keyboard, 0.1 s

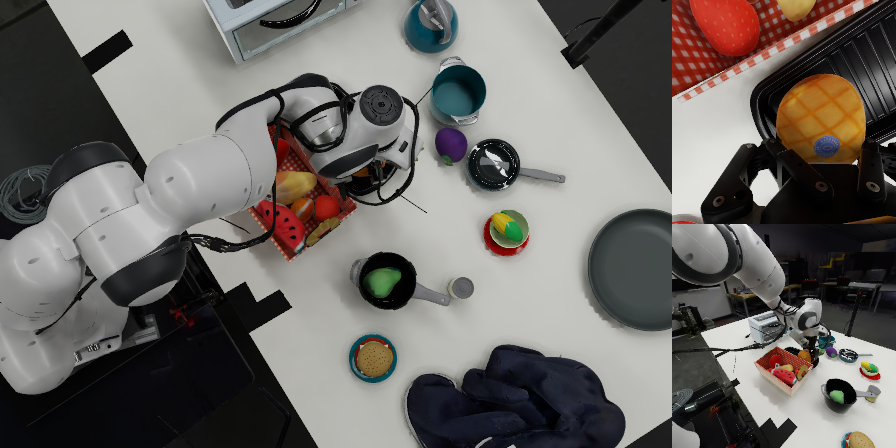R 65 1327 287, -2 100 -2, -23 2 97, 70. Camera 1375, 0 99 11, 100 0 0

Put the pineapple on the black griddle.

> f2 x40
